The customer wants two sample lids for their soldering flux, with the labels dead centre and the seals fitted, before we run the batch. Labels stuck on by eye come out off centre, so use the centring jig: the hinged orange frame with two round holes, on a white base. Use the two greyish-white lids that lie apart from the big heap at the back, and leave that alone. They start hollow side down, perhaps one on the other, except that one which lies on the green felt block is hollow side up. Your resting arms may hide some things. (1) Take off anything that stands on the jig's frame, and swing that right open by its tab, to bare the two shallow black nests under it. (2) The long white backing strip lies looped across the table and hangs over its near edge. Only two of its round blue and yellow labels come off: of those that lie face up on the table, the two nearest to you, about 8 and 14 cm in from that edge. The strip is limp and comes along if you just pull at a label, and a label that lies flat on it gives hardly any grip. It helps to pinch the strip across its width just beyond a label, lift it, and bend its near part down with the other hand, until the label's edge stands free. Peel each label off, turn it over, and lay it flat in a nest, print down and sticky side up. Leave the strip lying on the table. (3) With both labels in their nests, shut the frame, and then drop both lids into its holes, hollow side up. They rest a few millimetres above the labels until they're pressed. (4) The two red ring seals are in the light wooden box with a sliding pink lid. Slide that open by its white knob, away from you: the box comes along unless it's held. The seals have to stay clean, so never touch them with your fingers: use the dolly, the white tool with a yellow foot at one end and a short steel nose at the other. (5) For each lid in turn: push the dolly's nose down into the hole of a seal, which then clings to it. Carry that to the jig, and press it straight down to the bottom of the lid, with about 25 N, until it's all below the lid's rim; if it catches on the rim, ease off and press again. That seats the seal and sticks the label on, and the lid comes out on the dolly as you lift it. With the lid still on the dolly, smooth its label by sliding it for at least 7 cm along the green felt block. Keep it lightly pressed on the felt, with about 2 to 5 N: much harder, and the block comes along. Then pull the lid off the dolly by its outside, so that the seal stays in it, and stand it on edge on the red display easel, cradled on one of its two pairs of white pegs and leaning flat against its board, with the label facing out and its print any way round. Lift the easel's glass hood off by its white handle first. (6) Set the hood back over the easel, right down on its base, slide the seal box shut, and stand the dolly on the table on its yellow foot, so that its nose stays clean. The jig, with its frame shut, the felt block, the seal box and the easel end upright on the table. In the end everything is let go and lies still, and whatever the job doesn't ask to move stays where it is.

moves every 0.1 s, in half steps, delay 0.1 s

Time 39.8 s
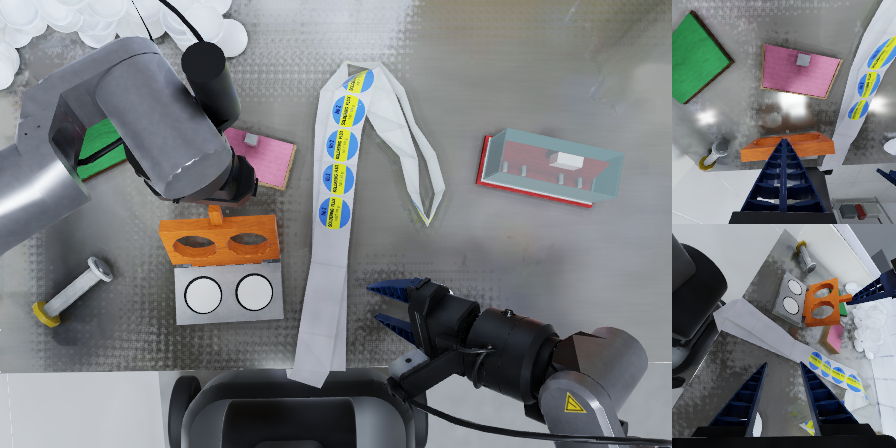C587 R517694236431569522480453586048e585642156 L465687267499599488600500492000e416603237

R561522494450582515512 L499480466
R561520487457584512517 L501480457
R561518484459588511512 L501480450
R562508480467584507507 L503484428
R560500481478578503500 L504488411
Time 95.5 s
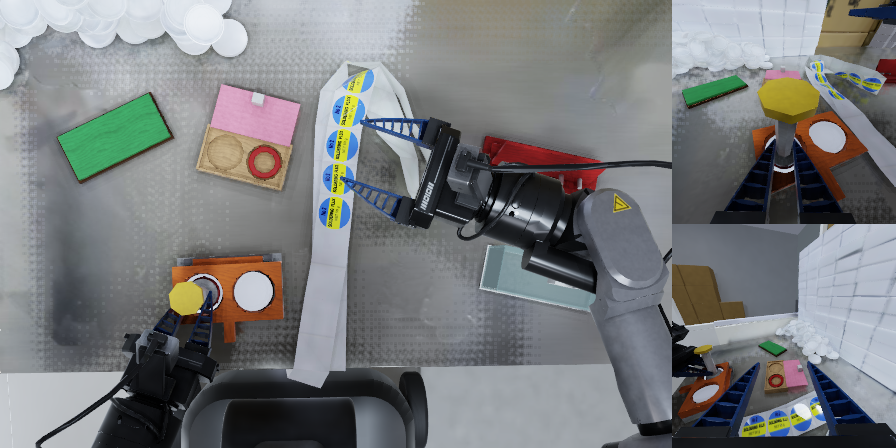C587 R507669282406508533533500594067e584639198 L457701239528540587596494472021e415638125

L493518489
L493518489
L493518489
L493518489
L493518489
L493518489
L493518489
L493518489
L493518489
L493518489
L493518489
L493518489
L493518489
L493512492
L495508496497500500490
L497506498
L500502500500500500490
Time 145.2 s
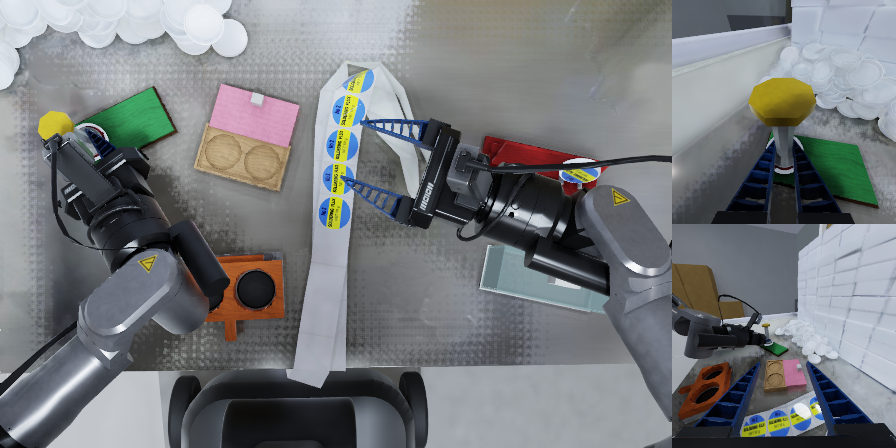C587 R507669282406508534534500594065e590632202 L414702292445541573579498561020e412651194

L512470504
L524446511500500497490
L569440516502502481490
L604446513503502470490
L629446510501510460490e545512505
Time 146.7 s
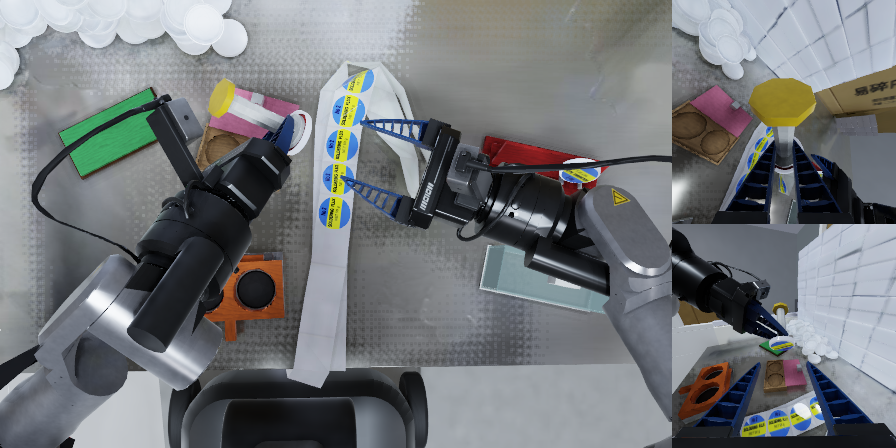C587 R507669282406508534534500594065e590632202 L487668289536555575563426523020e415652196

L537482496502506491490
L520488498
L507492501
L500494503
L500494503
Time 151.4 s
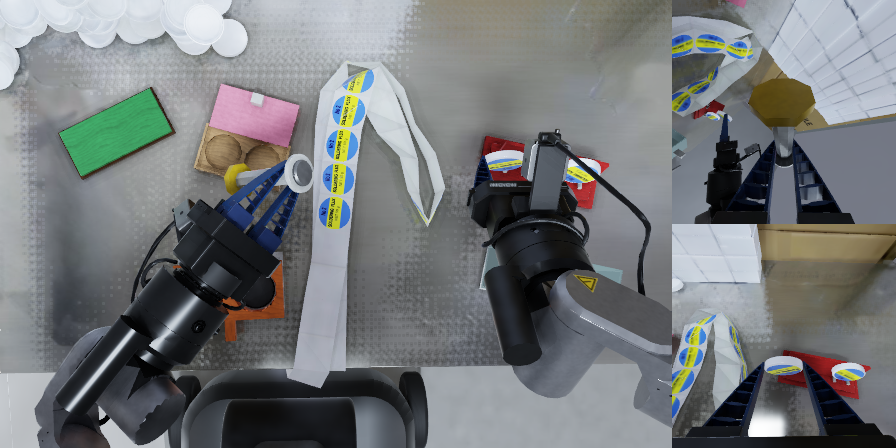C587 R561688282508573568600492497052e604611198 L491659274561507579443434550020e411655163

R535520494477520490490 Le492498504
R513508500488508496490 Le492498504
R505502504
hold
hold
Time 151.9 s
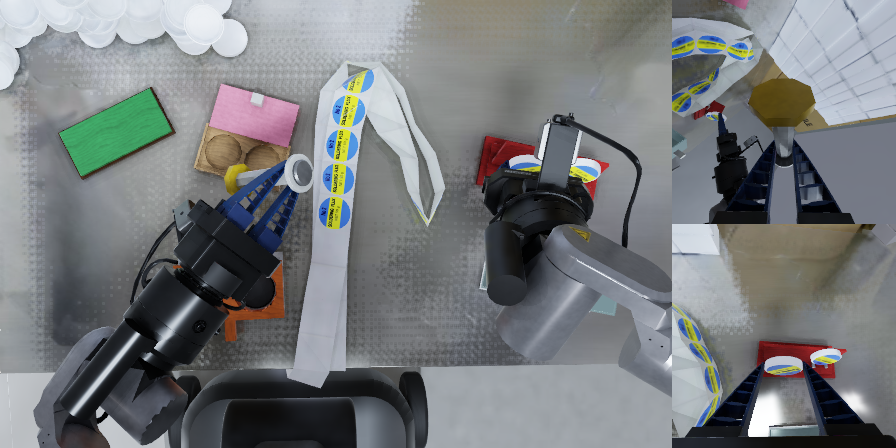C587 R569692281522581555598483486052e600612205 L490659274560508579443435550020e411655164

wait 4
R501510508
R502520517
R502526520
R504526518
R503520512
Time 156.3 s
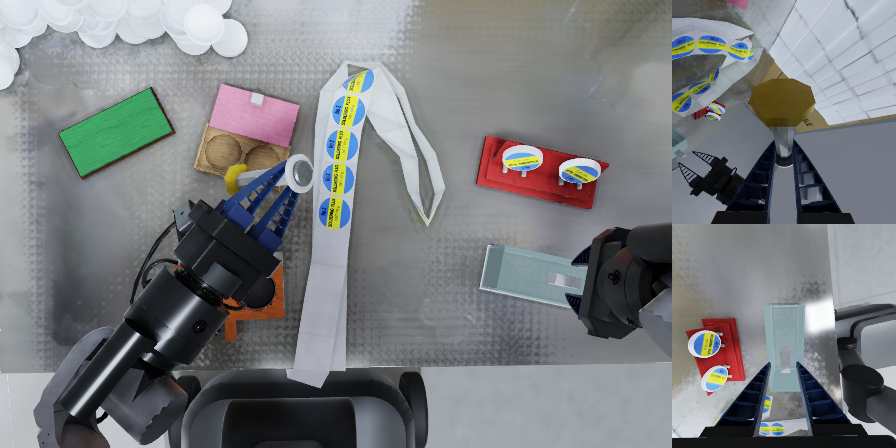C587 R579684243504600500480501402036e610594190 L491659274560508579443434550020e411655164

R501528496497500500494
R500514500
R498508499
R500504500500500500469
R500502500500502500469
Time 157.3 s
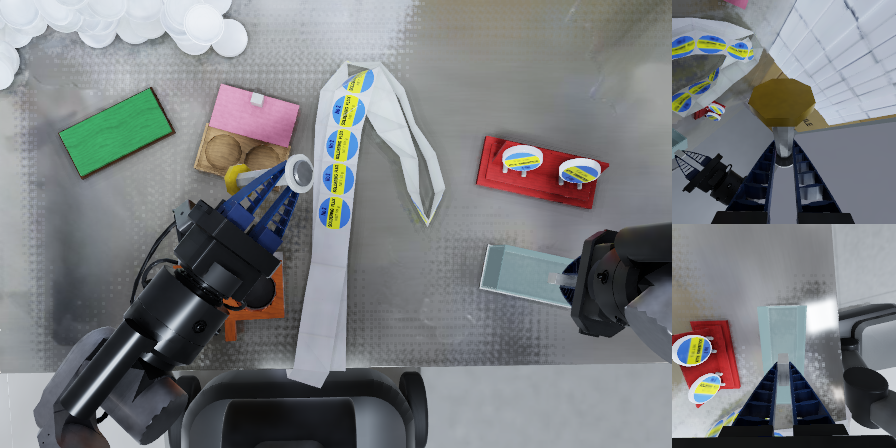C587 R579690242504600499479500402014e610597190 L491659274560508579443434550020e411655164

R500462500
R499424504
R498398509
R500386513
R500386510
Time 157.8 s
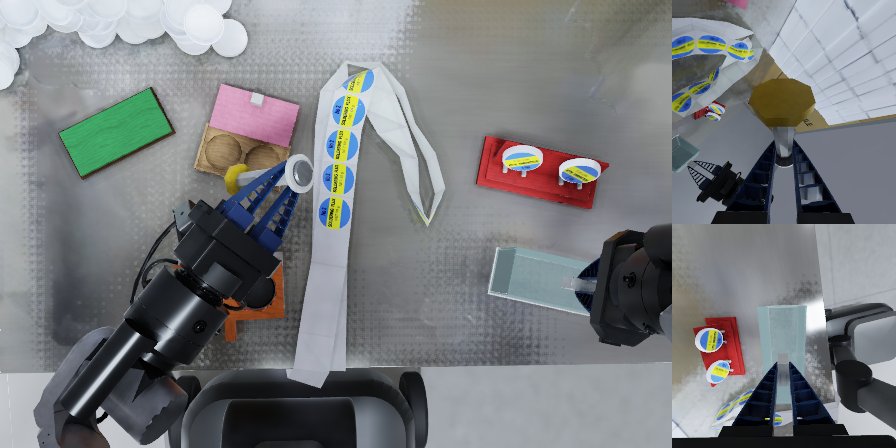C587 R578675241503600498479498402014e610590190 L491659274560508579443434550020e411655164

R500418526
R501450541e494520523
R499488573
R499512601
R494524612
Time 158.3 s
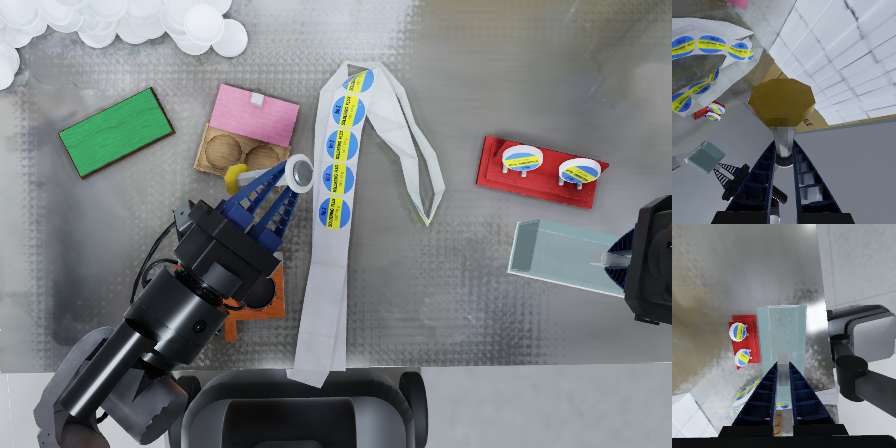C587 R580662252505600499479500402014e608590196 L491659274560508579443434550020e411655164

R494524612
R496522606
R495520600e441508578
R496514573e456494557
R499504550
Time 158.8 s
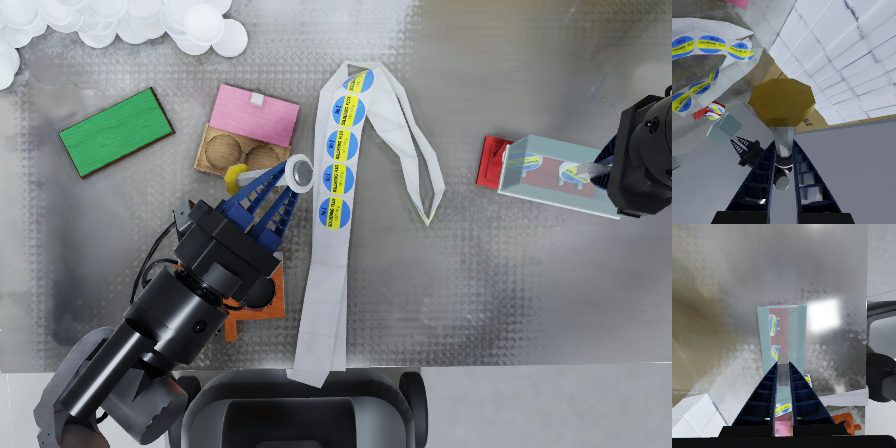C587 R580669277504600499480499402014e596601215 L491659274560508579443434550020e411655164

R500500523
R497498510
R498498503
hold
hold
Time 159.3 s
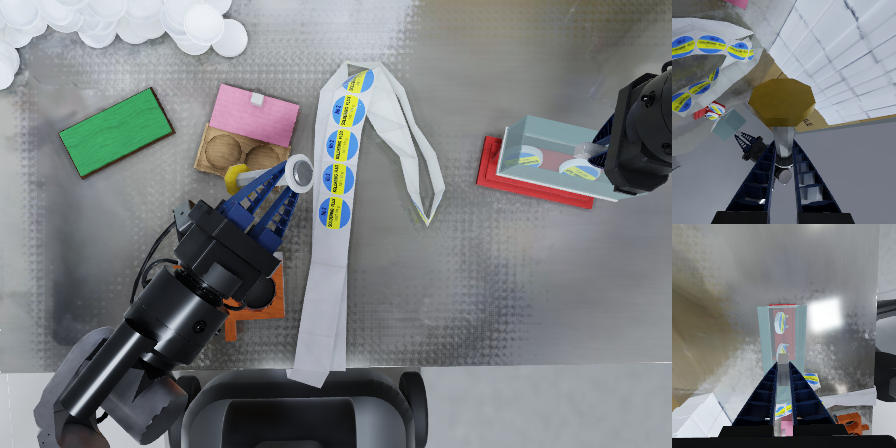C587 R579669281504600499479500402014e592600220 L491659274560508579443434550020e411655164

R502518501
R503540502
R504566498
R502576497
R499566494
R499550494
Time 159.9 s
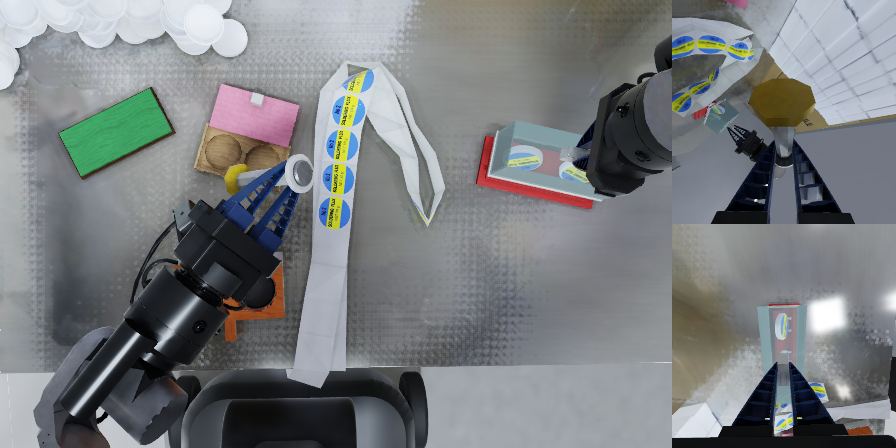C587 R580682282504600500479500402014e591605219 L491659274560508579443434550020e411655164

R501534498
R501526498
R501514498
R501506498
hold
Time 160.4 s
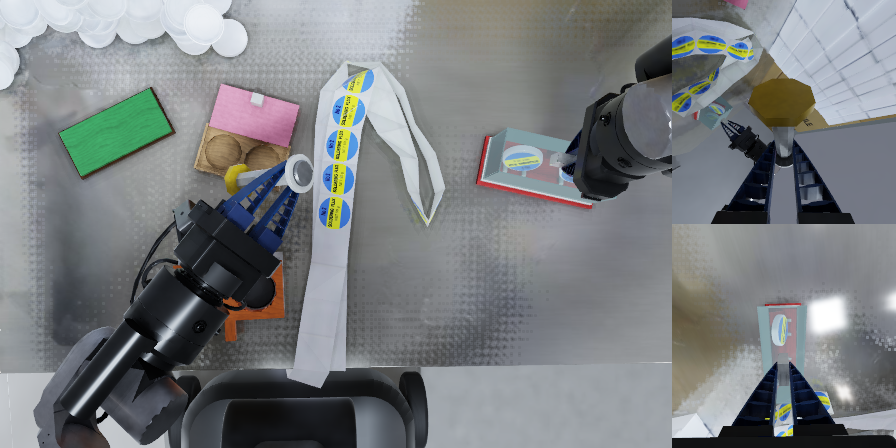C587 R580688282504600499479500402014e590609219 L491659274560508579443434550020e411655164

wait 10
R501504498500500500522
R501504498500500500522
R501502498498500499518
hold
hold
hold
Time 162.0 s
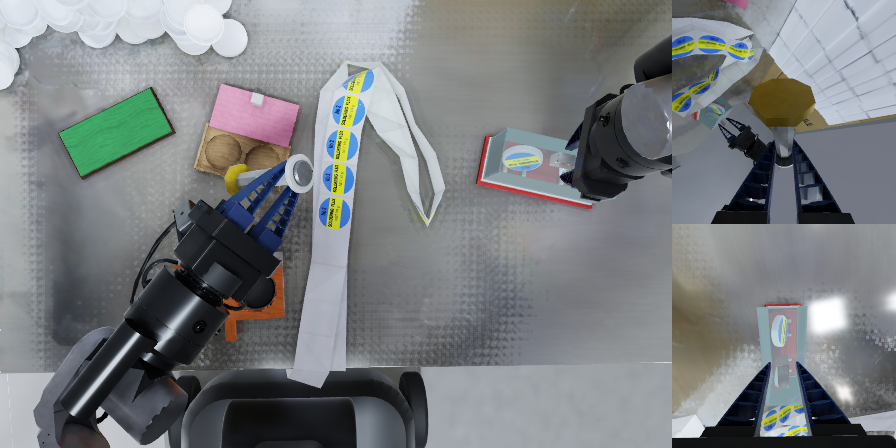C587 R580689282504600499479500402035e590609219 L491659274560508579443434550020e411655164

hold
R497480500500498500500
R496462499502496501500
R465448503507468511500
R439446503508442519500
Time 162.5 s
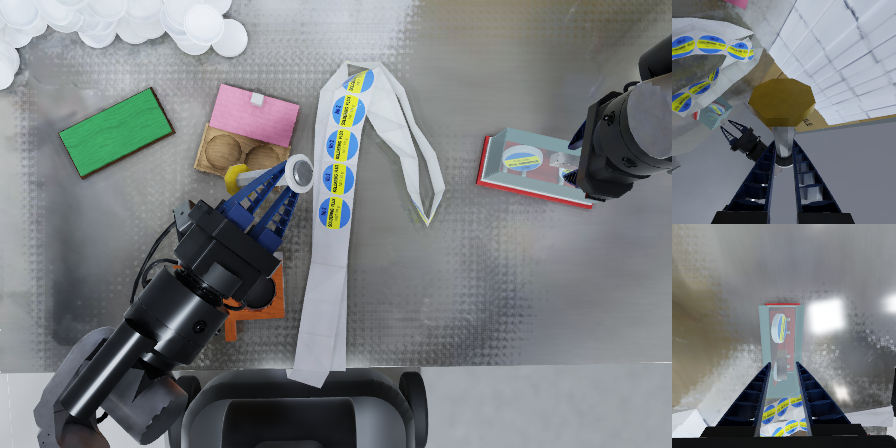C587 R579685281504600499481500402035e591607219 L491659274560508579443434550020e411655164

R418454501513422523507
R407456498517412524507
R402460495521408524508
R405464492524408524500
R406466490528410522506
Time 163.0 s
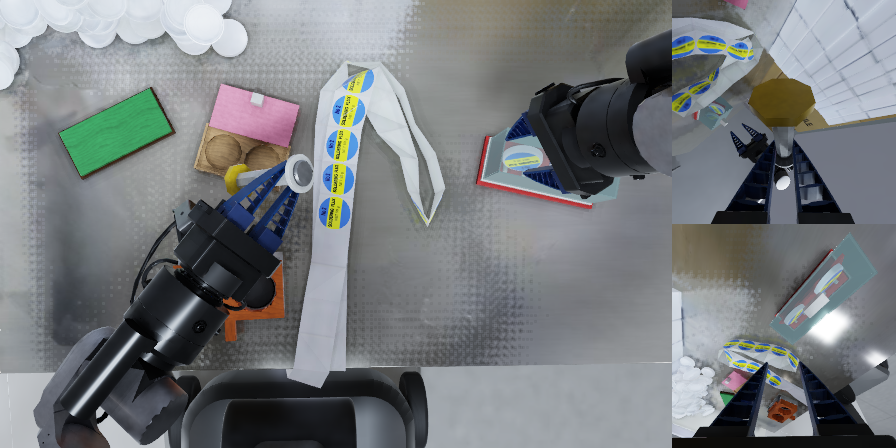C587 R556673281479598507557518420044e593605217 L491659274560508579443434550020e411655164

R405466489533412523500e497526495
R401466486536412523506e491534495
R400466485537414524500
R399466487541416525506
R400466485546418526505
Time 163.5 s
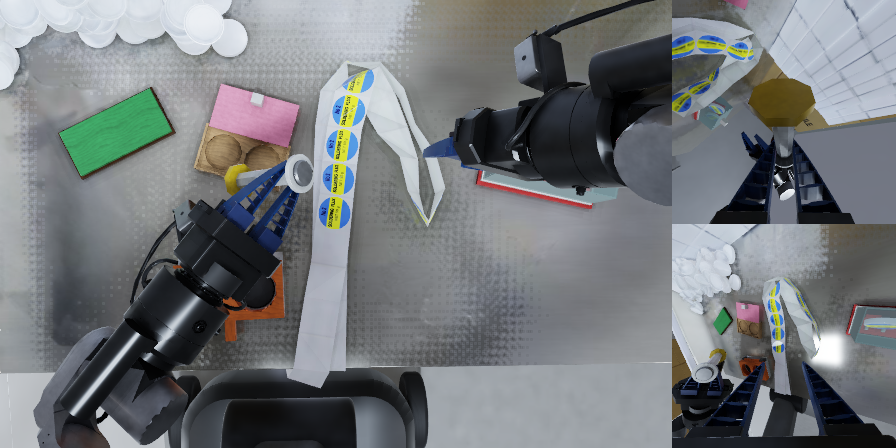C587 R531664278453588509588547498053e592611216 L491659274560508579443434550020e411655164

R400464482550420527505
R400462482552422528500
R402464482550430527500
R407464483547438527500e460542509
R433474485534456522500e468536505
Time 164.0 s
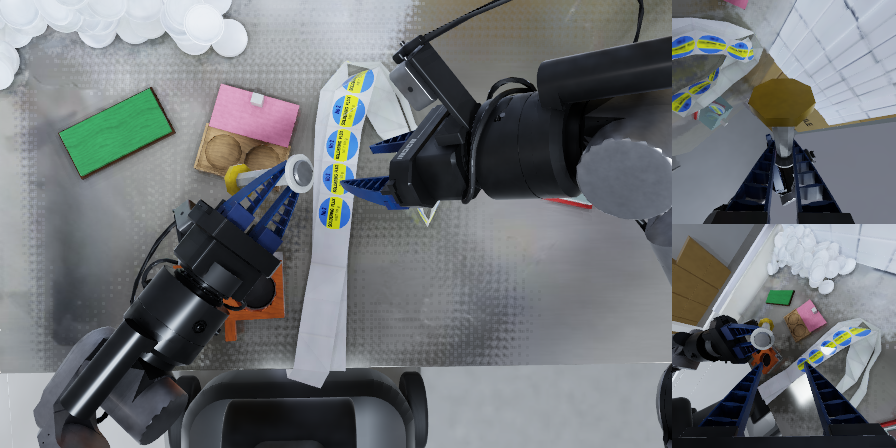C587 R505654274429571503549545575058e587618218 L491659274560508579443434550020e411655164

R457482489520474516500
R484492495509490507500
R496498499
hold
hold
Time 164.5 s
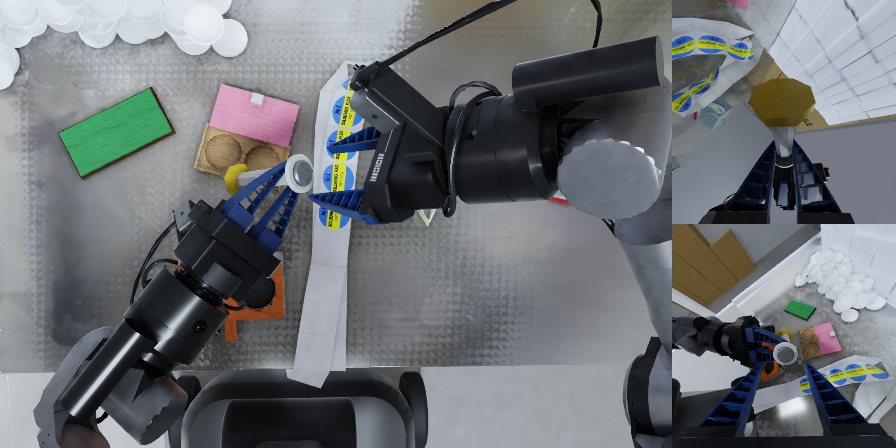C587 R498652272423564500531538587058e582622219 L491659274560508579443434550020e411655164

hold
R485510506
R468522508
R465524503
R470520499
R483512499
R493506499
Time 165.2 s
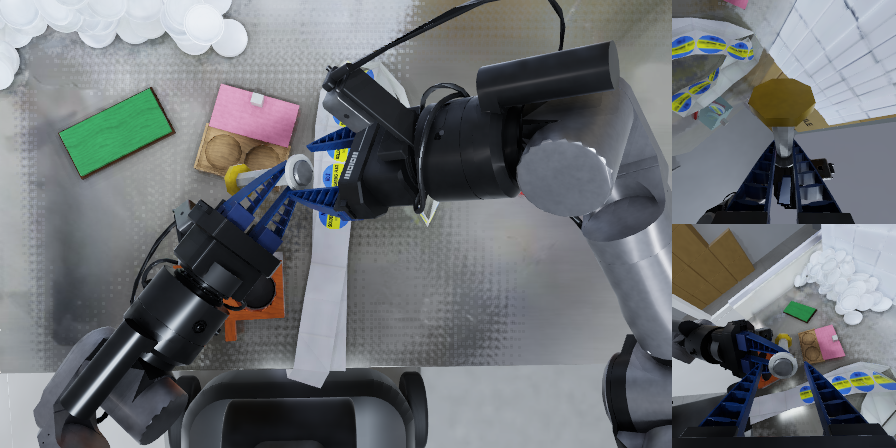C587 R492656273423564500531538587058e579624220 L491659274560508579443434550020e411655164

R499502502498500499460
R497500500500500500460
R497498500500500500460
R499500502500500500460
R499500502500500500460
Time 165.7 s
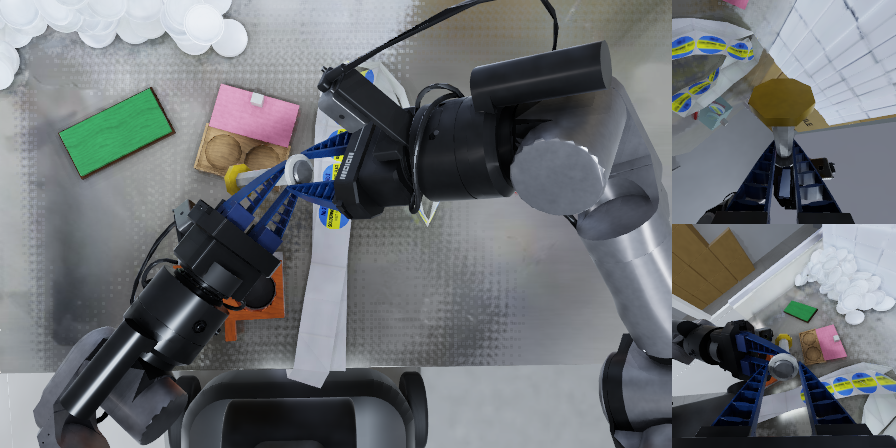C587 R491657273423564500531538587041e578625220 L490659274560508579443434549020e411655164

R499500502500500500460
R500498500
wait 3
L501500498500502500519
L501500498500502500519
L500500500500500500516
hold
hold
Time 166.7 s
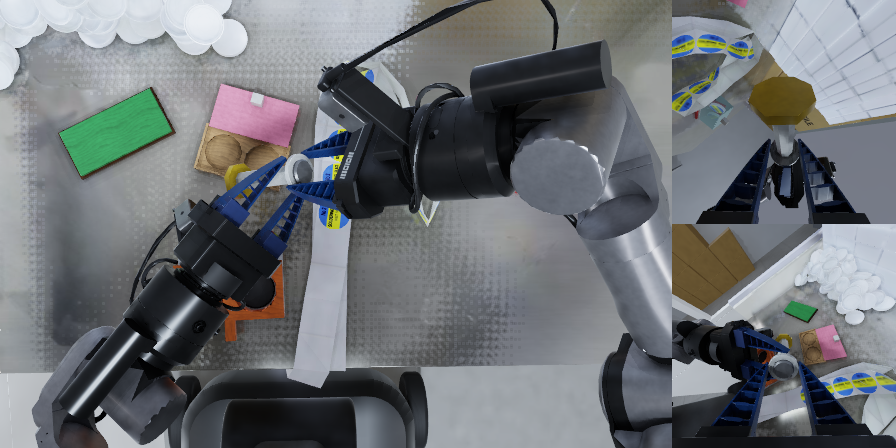C587 R491657273423564500531538587041e578625220 L491659274561507579443434550037e410654164

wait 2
L482500481
L468498460
L465498454
L468500460
R514506488498498493490 L474508482509496515500
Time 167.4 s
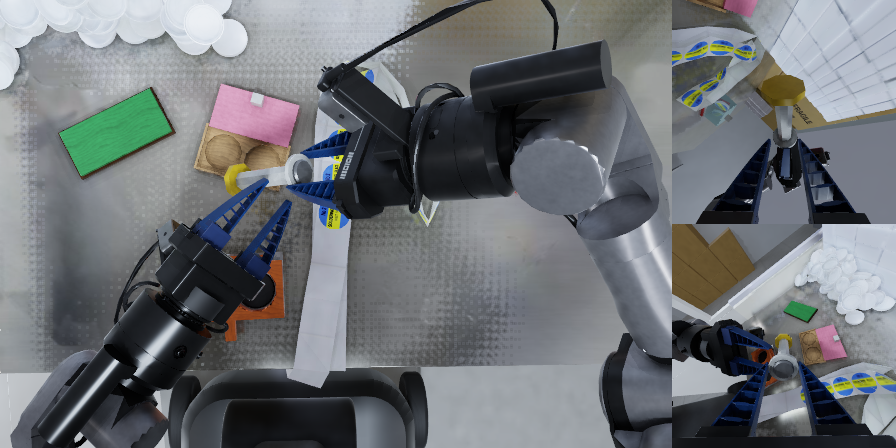C587 R491657273423564500531538587041e579624220 L485658267561507579443434549038e406652158

R531514476495496486490 L478518498518494532500
R567524451492496471490 L475540513527490562500
R594532432491496460490 L467562520535488586500
R612540422493496454490 L462576529528492593500
R614544419496498453490 L463590534520494597500
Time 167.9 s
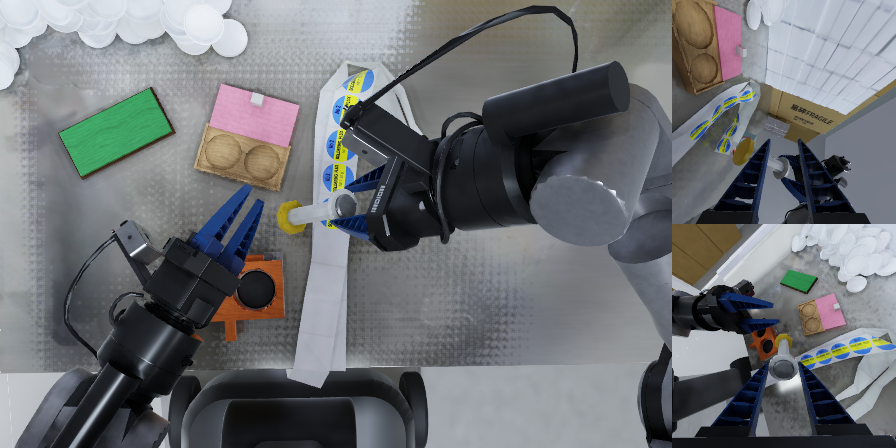C587 R503660264436577495536536586041e585620218 L479665268551515585476408530038e409651152

R616548420499500453490 L466590552512500601500
R616550423500500452490 L472594562502504601500e496518593
R618554430503500451490 L485574580498514600500e472506649
R619558436506498454490 L497564592494524602500
R605556447506498459490 L511538603490536597500
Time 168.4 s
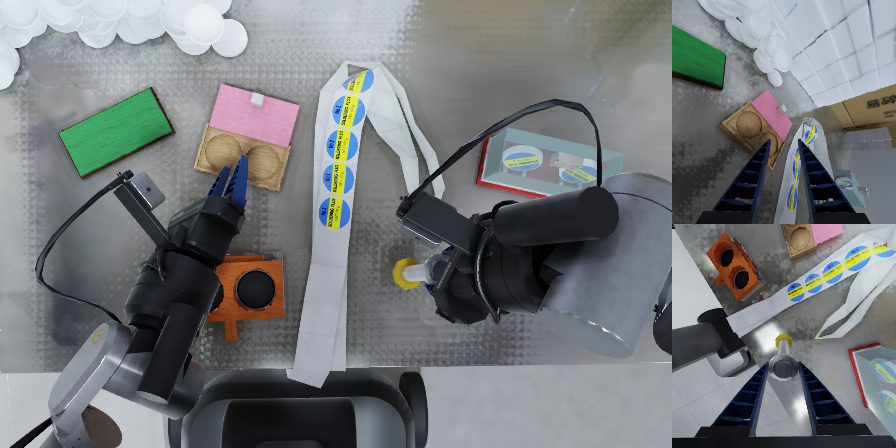C587 R536673245478597496549514586041e598612207 L470692283522548585570431521038e412654173

R587552457506496467490 L519526602484546592500
R554544474503496480490 L520502592484556576500
R529540482500500490490 L521492577479562562500
R509534492e502500497 L514488554485546542500
R503530492e500500500 L511482534493530522500
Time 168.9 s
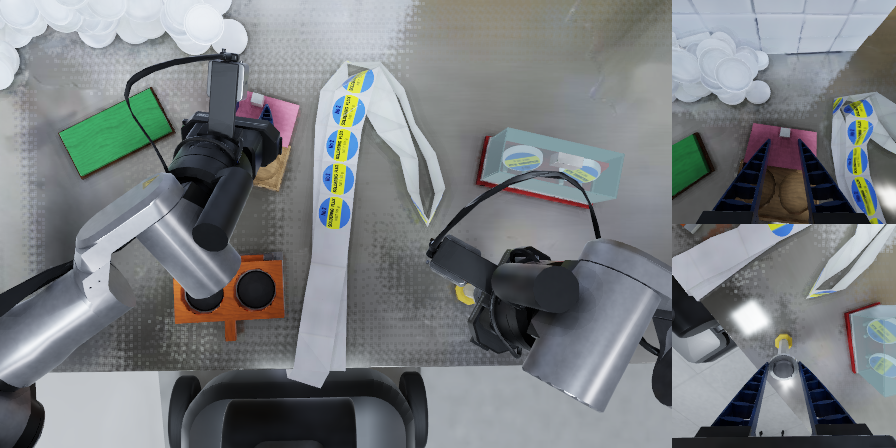C587 R551684238498600501549500587041e603610201 L475698304516573566598494484038e414640215

R504518498 L506496512495516509500
R503510500 L499496507
R501506498498498499525
R501504498498500499525
R500504497500500500521
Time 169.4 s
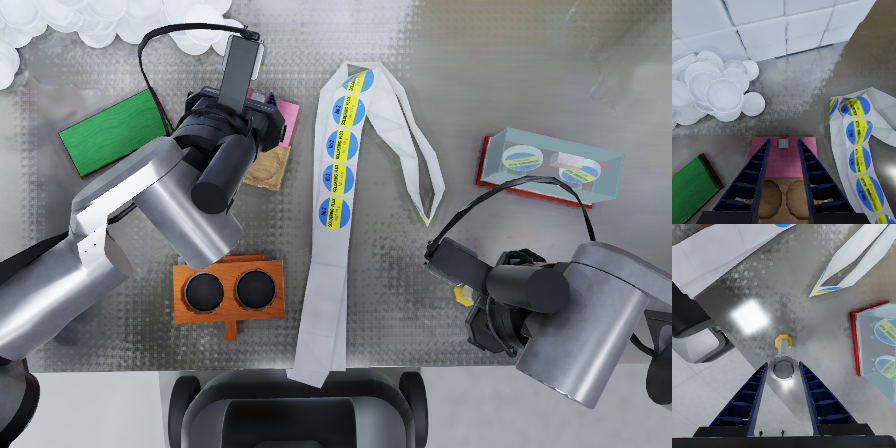C587 R552687238499600500549500587052e603610201 L476696307517576563597500474038e415634221

hold
hold
hold
hold
R500484500
R499466502
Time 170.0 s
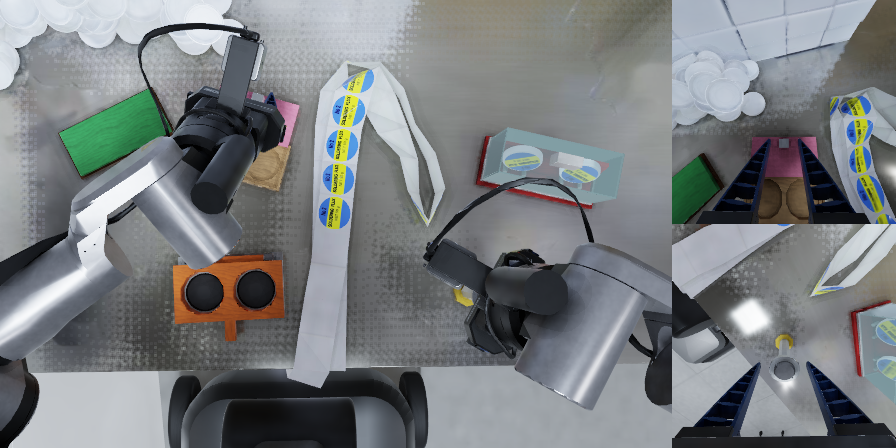C587 R552687237499600500549500587065e603610201 L476696307517576563596500474038e415634221

R492470517508510496500
R485486529515518494500
R448516553530530501490
R420536577544542509490e456564527
R392536576544530525485e457566512
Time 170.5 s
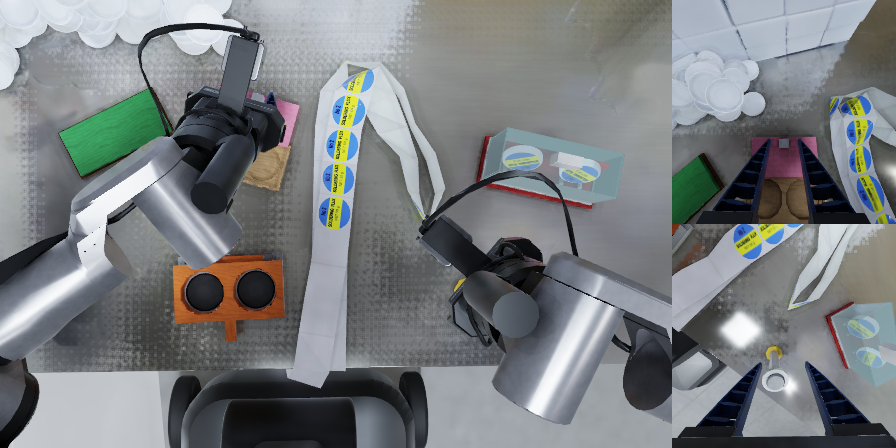C587 R546685247502598518566485574058e600614203 L476696307517576563596500474038e415634221

R386528574542518533490
R384524570539500538483
R385524565536484541487
R402522553534466537481
R418524540534452532487
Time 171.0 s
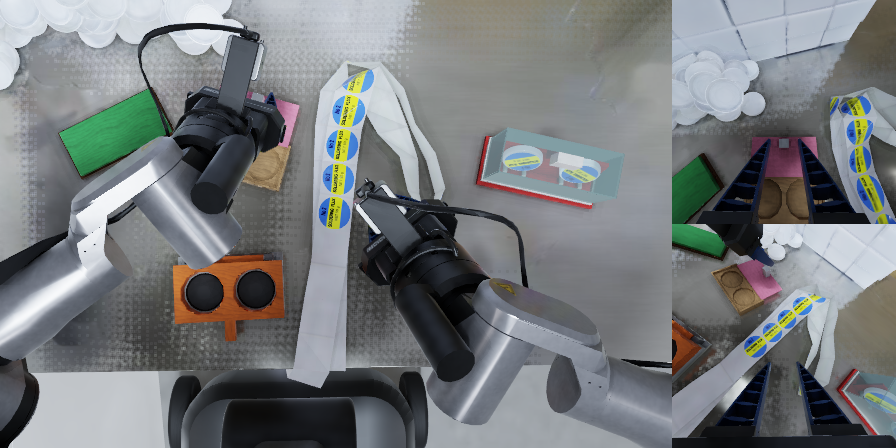C587 R516690268471579553573483566033e593628202 L476696307517576563596500474038e415634221

R433520527532450527481
R442518516530452526487
R429514506518456532481
R416512503510458536487
R411522509491462521500
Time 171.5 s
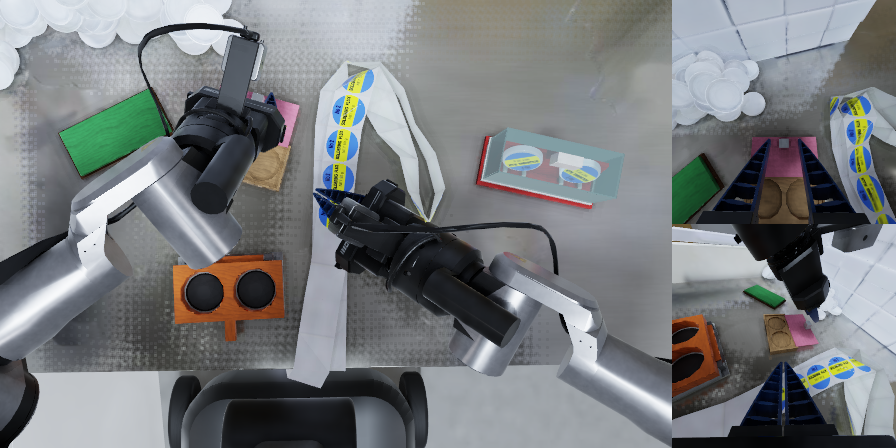C587 R495693272427550547545483588001e591625204 L476696307517576563596500474038e415634221

R411540506472466506500
R440528522479474491500
R475522529489484479500
R494510521495494486500e463472532
R495500509
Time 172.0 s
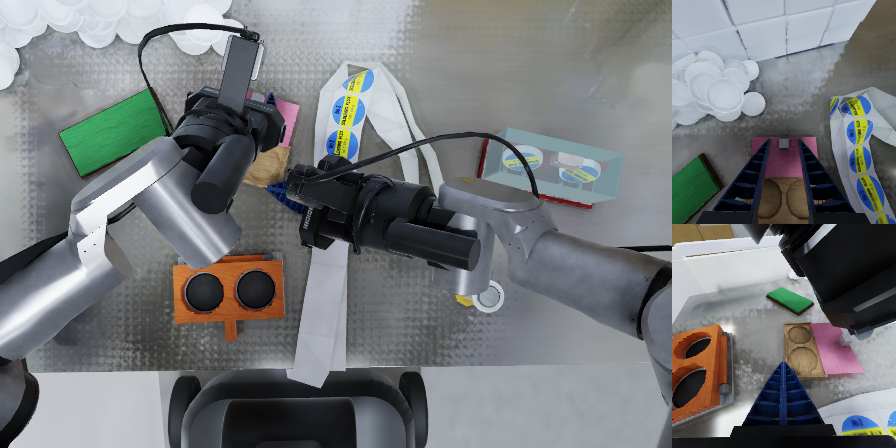C587 R480700274419554523528501596000e573612230 L476696307517576563596500474038e415634221

hold
hold
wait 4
R496512502 L498522499
R492524504 L497542498
R490532503 L498548499497500500493
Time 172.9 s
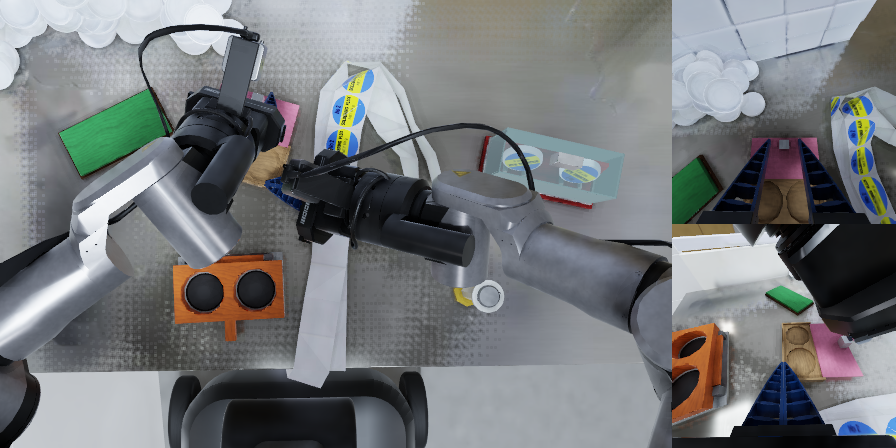C587 R479701276420555522526499596000e570612231 L476698307517576563596500474038e416635221

R493534499 L502540504498500499493
R501528496 L502522504500500500495
R505520494498500499500 L500510500
R505510497 L500504500500500500469
R505508497e508510493 L500502500500500500470
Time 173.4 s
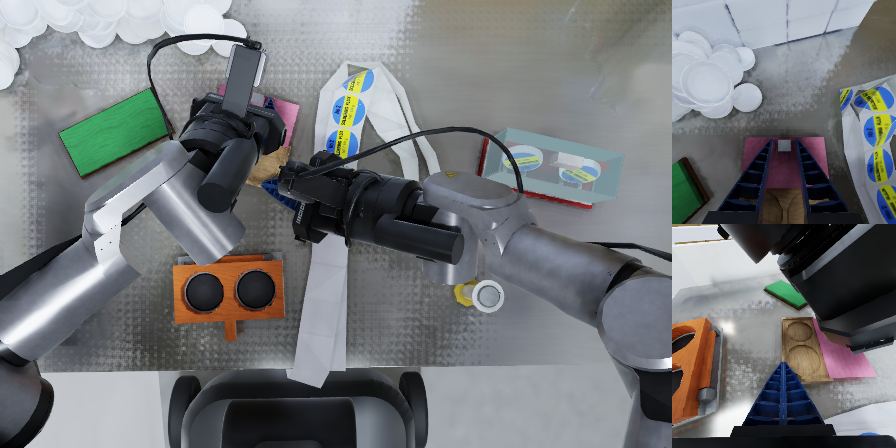C587 R478706276419555522527500596000e567617231 L476705307517576562596500474024e418637220

R507508495e508508493 L500502500500500500484
R505508497 L500502500500500500485
R505508497 L500502500500500500485
R507508495 L500502500500500500485
R507508495 L497502488
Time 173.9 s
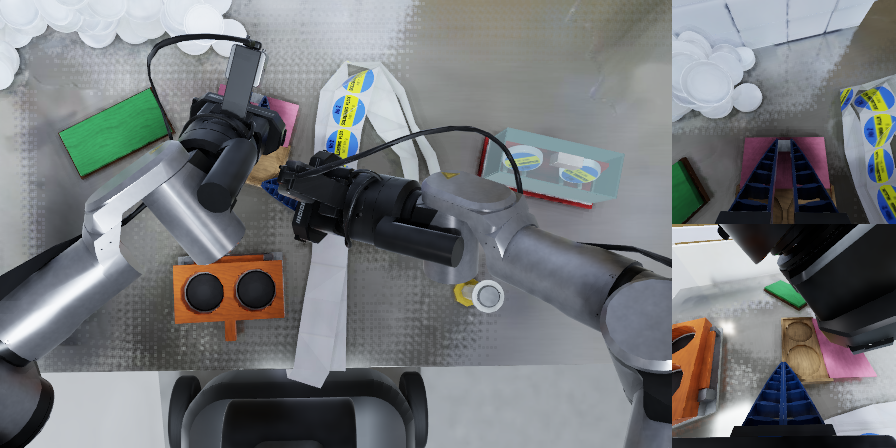C587 R478706276419555522527500596000e568617230 L476705307517576562596500474016e418637219

R505508497 L493502474
R505508497 L489502459
R505508497 L487502452
R505508497 L487502452
R505508497 L487502452
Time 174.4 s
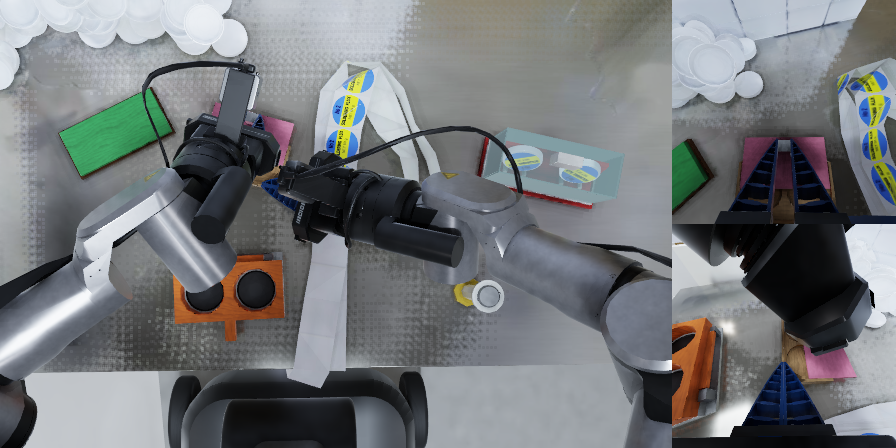C587 R478706276419555522527500596000e568617230 L474705299517576563596500474016e413639215

R505508497 L490502461
R505508497 L492502468
R505508497e508508493 L495502481
R505508497e509510492 L497502490
R507508498 L499502494500500500514
